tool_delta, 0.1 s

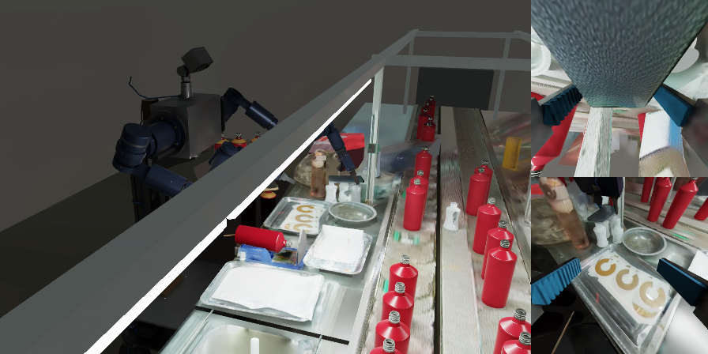R 92 683 1862, 77 53 35, 41 0 -91, 92. L 423 765 2068, 47 88 3, -5 0 100, 77. Camera 881, 0 34 94, 100 0 0

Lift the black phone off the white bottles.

R500500500500500500501 L500500499500500500484
